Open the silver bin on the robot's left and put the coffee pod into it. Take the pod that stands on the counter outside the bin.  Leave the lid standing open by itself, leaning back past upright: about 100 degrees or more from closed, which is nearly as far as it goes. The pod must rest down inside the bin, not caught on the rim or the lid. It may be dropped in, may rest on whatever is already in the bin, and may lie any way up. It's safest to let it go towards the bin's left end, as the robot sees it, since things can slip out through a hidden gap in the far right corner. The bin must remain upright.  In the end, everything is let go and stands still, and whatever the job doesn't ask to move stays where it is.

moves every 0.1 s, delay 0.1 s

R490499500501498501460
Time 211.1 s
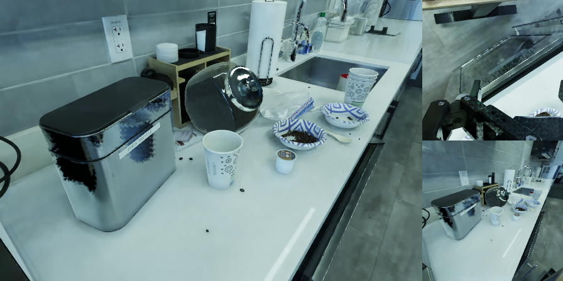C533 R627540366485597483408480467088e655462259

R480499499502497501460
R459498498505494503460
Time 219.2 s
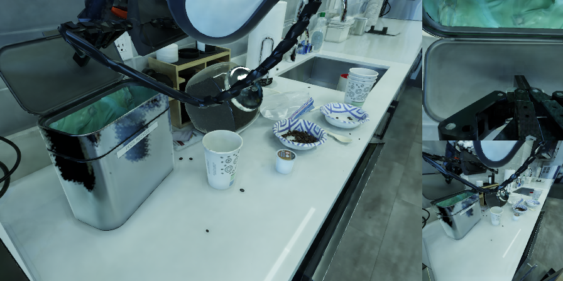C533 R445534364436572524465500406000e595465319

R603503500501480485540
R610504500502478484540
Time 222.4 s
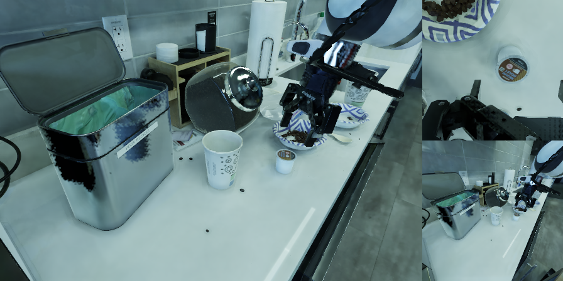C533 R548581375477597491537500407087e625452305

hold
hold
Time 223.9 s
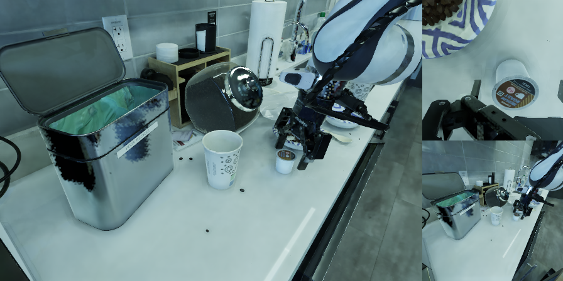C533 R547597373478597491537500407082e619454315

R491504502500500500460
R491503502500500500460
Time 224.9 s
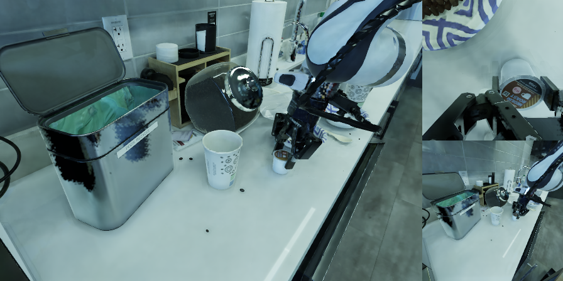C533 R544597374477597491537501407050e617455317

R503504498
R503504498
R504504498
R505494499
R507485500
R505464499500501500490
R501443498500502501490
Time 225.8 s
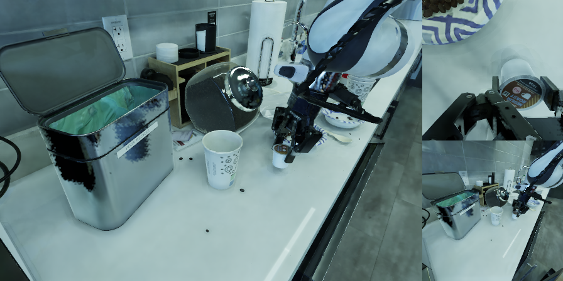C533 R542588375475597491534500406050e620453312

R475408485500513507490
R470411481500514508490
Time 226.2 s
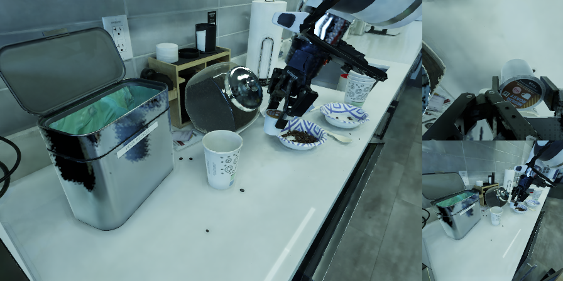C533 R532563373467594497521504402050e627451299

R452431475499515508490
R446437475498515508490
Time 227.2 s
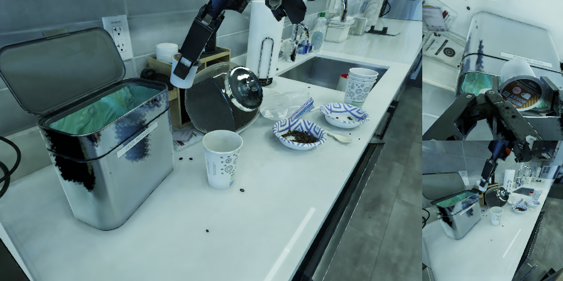C533 R482535354451586514481505402050e619452301

R415501482498515509490
R417503482498514509490
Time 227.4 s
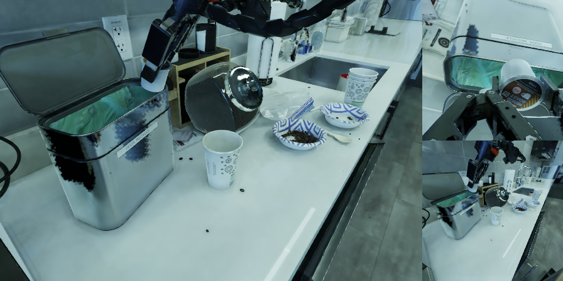C533 R470535350448584518473504404050e613455308

R429514485497510507490
R441524490498506504490
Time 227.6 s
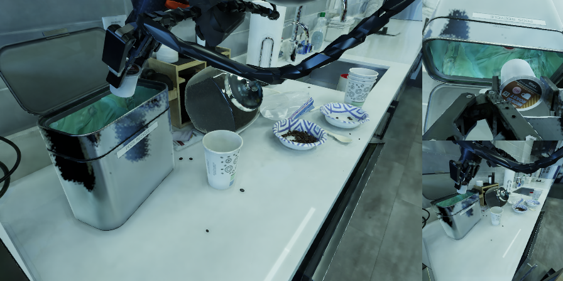C533 R459537346446582520468502405050e606458314

R460535497499503502490
R473542502
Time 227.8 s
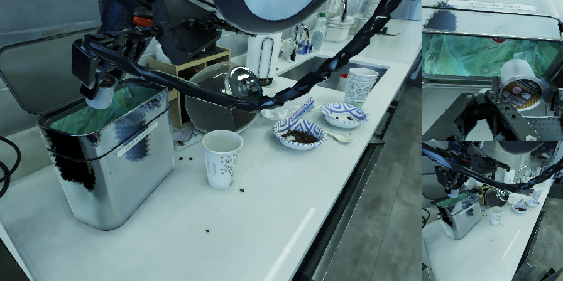C533 R452542344446582520466500406050e600462317

R484536504
R491528504
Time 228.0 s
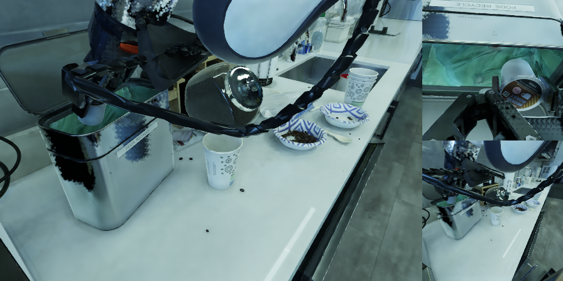C533 R450550344446582519466499406050e595465320

R495512504
R497500504
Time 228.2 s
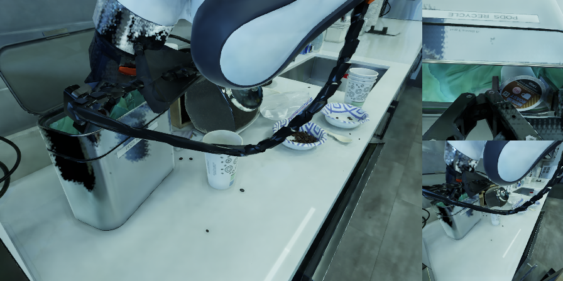C533 R449556344446582519466499406050e593467321

R499492504
R500489504
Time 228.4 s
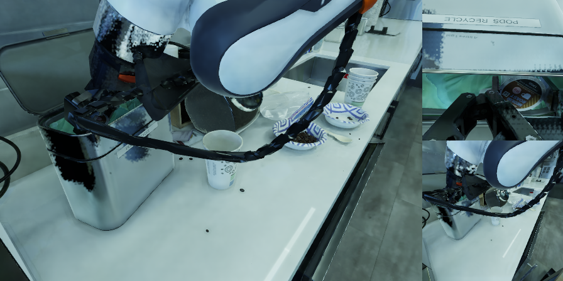C533 R448556344446582519466499406050e592468321

R500490504
R501491504
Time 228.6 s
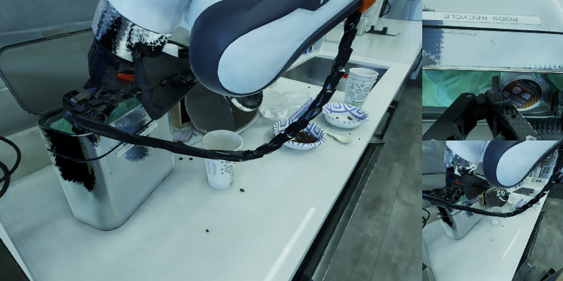C533 R448555344445582519466499406050e592468321

R502493503
R503495502
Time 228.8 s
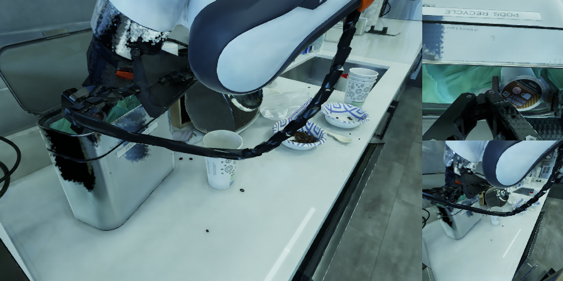C533 R447554345445581520465499406050e592468321

R504496501
R504498500
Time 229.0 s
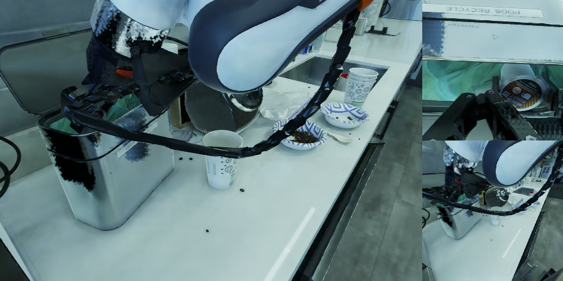C533 R447554345445581520465500406050e592468321

R504499500
R504501500
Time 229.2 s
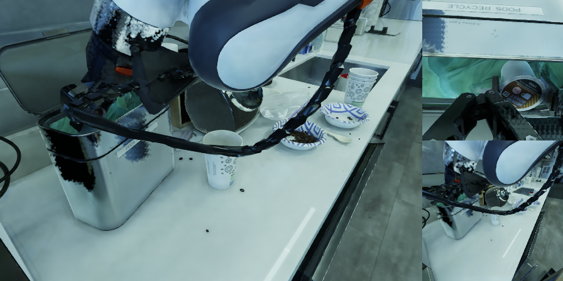C533 R447553345445581520465500406050e592467321

R504502499
R504503499
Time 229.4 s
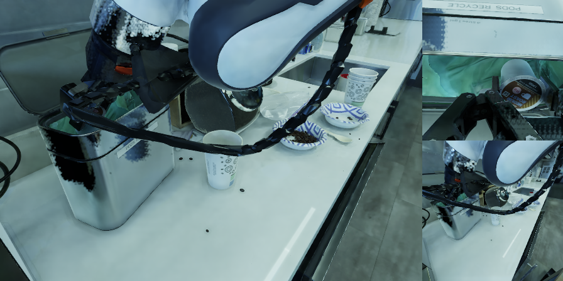C533 R447553345445581521465500406050e593467321

R504502499
R503501500
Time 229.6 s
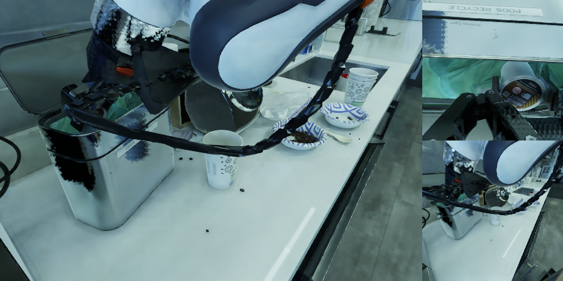C533 R448554345445581521465500406050e593467321

hold
hold
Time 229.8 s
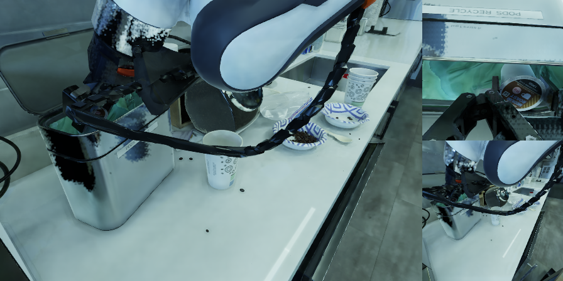C533 R448554345445581521465500406050e593467321

hold
hold
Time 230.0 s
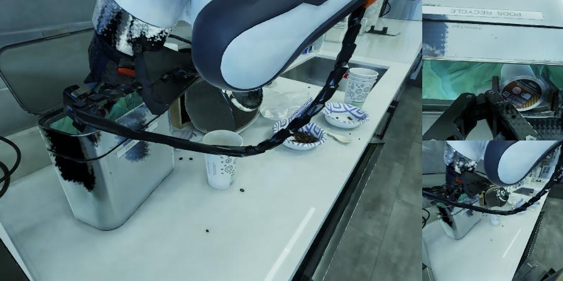C533 R448553345445581521465501406050e593467321

hold
R499500500500500500516
R499499500500500500516
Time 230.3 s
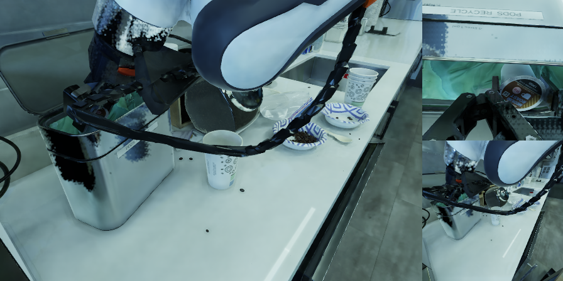C533 R448553345445581521465501406050e593467321

R499498500500500500516
R499497500500500500511
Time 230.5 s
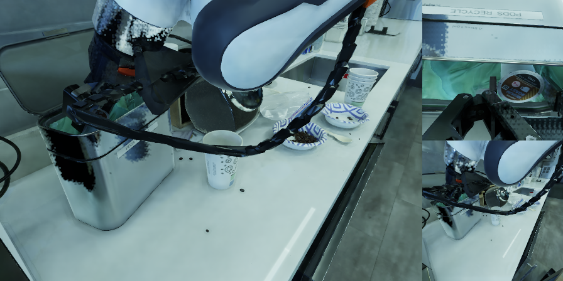C533 R448553345445581521465501406060e593467321

R499490500
R499482500
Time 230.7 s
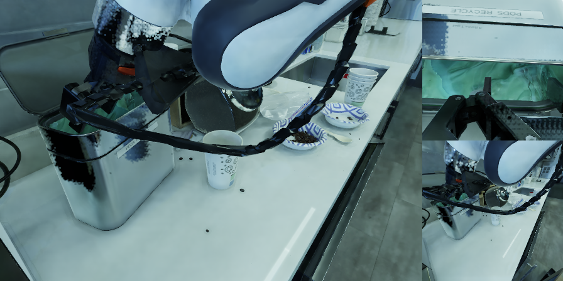C533 R449553345445581521465501406066e593466320

R500467500499500500521
R501454500499500500521
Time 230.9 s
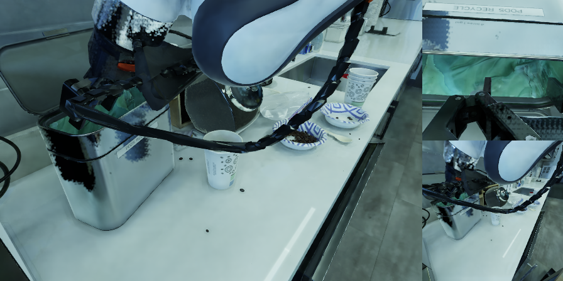C533 R449550345446581522464501407068e595465319

R504448502499499500519
R506446503500498500509
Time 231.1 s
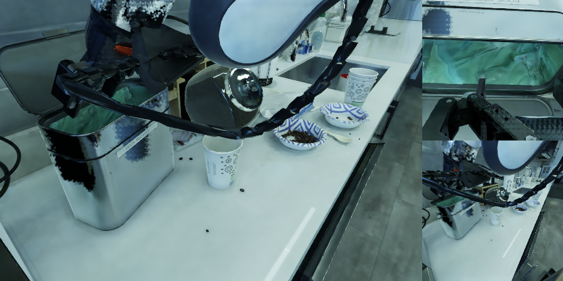C533 R449545346446581522463500407083e596464318

R506458503
R505469503
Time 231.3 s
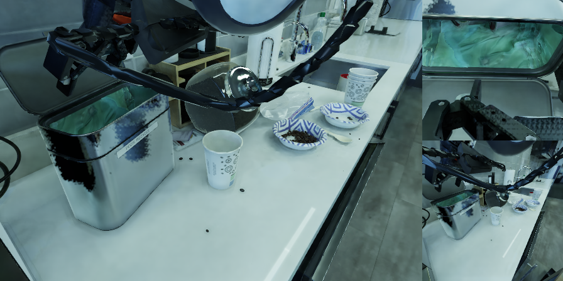C533 R450536346445581523462501407087e599462317

R502484501499497499500
R499493500498497500500
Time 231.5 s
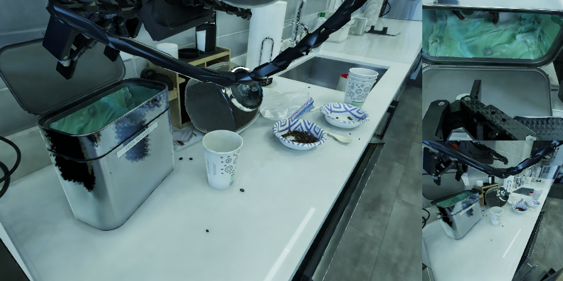C533 R452531347445581523462501407087e601461315

R497499499498497500500
R496500499499497500500
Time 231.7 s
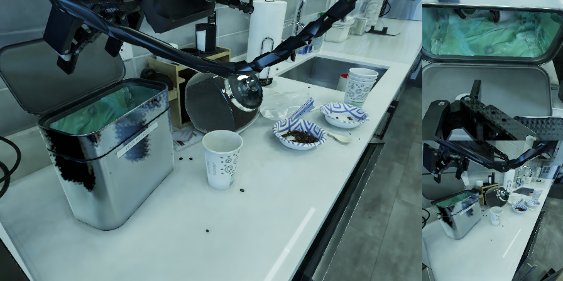C533 R452530347446581523462501407087e602460315

R496500499499497500500
R496500499499497500500
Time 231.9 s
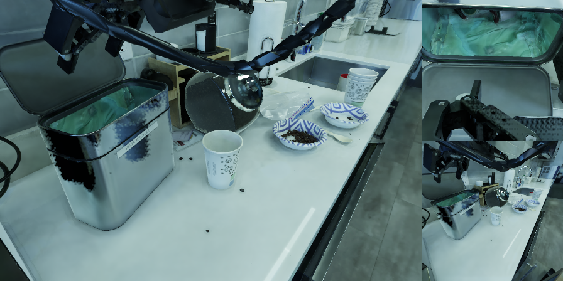C533 R452530347446581523463501407087e602460315

R496500499
R496501500
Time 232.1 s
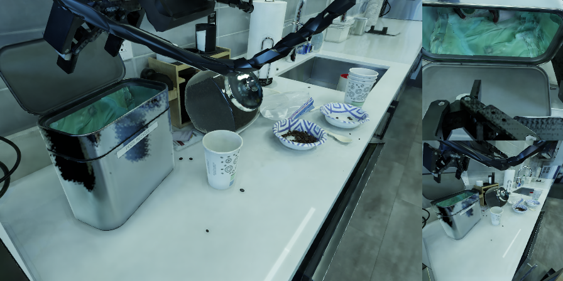C533 R452530347445581522464501407087e602460315

R496501500
R496501500
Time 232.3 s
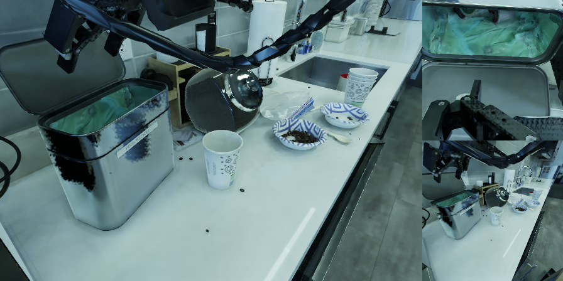C533 R452530347445581521465501406087e602460315

R496500500
R496499501
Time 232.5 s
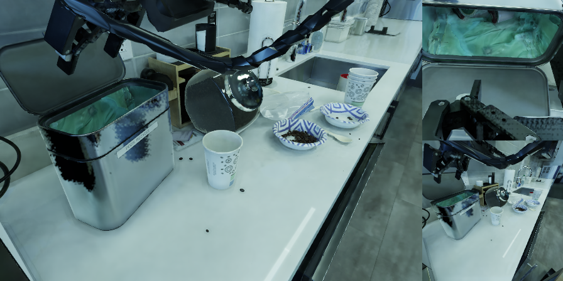C533 R452531347445581521465500406087e602460316

R497499501
hold
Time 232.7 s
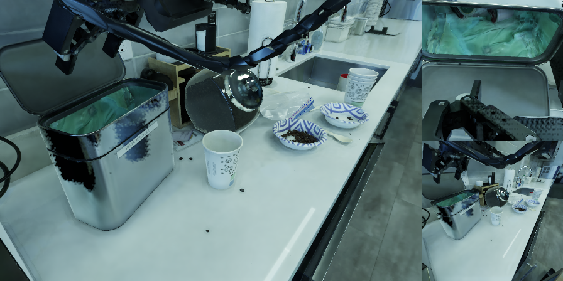C533 R451531347445581521465500406087e601461316

hold
hold
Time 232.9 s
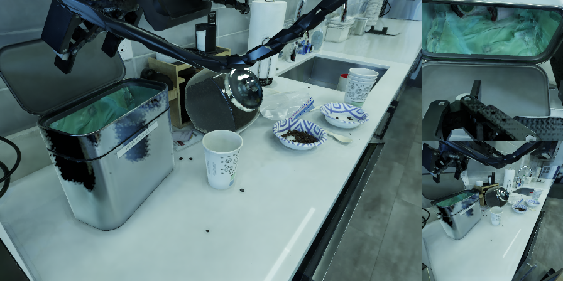C533 R451530347445581521465500406087e601461316

hold
hold
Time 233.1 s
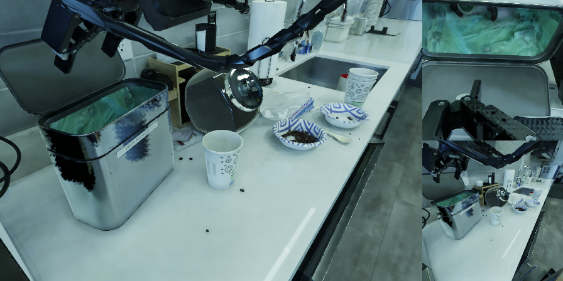C533 R451530347445581521465500406087e601461316

hold
hold
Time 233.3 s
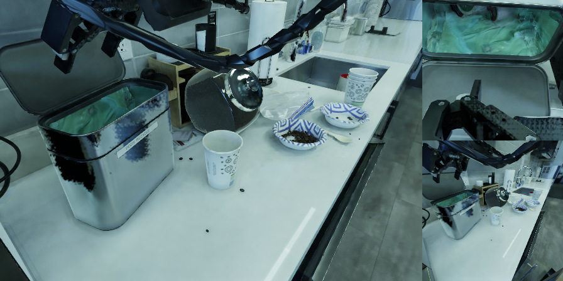C533 R451530347445581521465500406087e601461316

hold
hold
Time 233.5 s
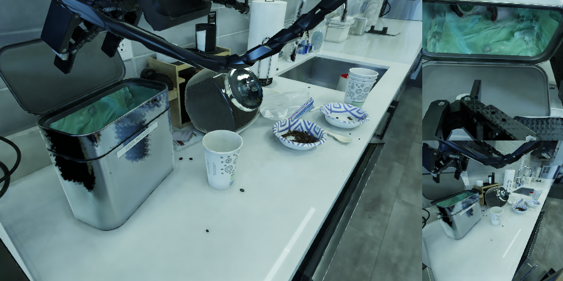C533 R451530347445581521465500406087e601461316

hold
hold
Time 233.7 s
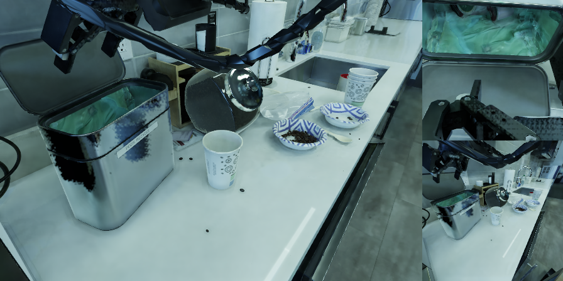C533 R451530347445581521465500406087e601461316

hold
hold
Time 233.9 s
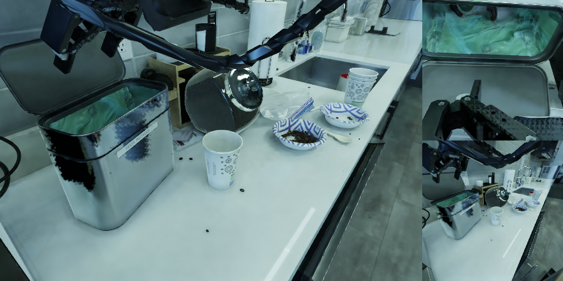C533 R451530347445581521465500406087e601461316

hold
hold
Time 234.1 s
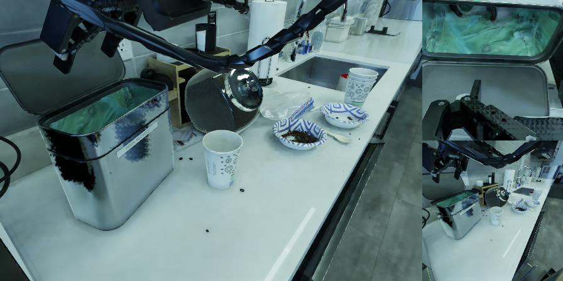C533 R451530347445581521465500406087e601461316

done
